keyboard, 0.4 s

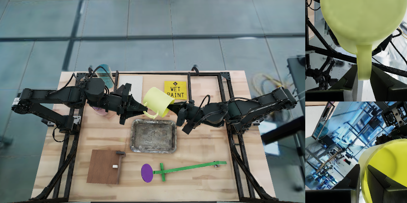R 58 669 292, -91 19 37, -39 -72 -58, 7. L -37 617 251, 97 15 -19, 20 -95 24, 13. Camera 1038, -1 91 42, 100 1 0

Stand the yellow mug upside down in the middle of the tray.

R> r1 z28 L> x13
